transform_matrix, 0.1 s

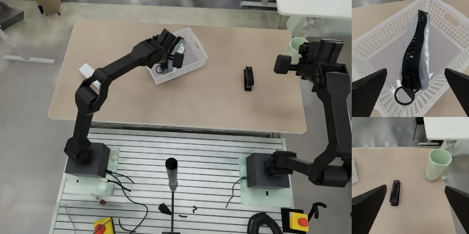R 355 -411 280, 76 0 -64, -1 -100 -2, 86. L 456 82 126, 59 -14 -80, -22 -98 1, 86. Camera -164 1 965, 37 2 -93, 6 -100 1
right matrix: 0.644 -0.013 0.765 0.355 -0.023 -1.000 0.002 -0.411 0.765 -0.019 -0.644 0.280; gripper: 0.086
left matrix: 0.780 -0.218 0.587 0.456 -0.166 -0.976 -0.142 0.082 0.603 0.014 -0.797 0.126; gripper: 0.086

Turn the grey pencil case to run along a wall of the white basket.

right matrix: 0.643 -0.014 0.766 0.355 -0.023 -1.000 0.002 -0.411 0.766 -0.019 -0.643 0.280
left matrix: 0.781 -0.223 0.583 0.461 -0.173 -0.975 -0.141 0.082 0.600 0.009 -0.800 0.114
